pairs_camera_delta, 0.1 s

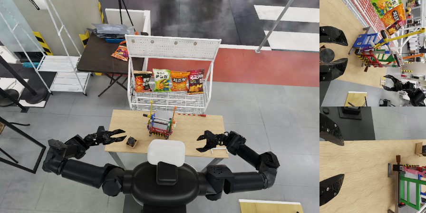R 285 297 1385, -63 31 71, 20 -82 53, 69. L -254 201 1293, 82 -8 57, 40 79 -46, 34. Camera 1408, 3 -52 -85

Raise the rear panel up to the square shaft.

R: position x=+31 y=-2 z=+3 rotation rx=-0.2 ry=+0.7 rz=-1.2 | L: position x=+0 y=+0 z=+0 rotation rx=+0.0 ry=+0.1 rz=+0.0 grip=-1
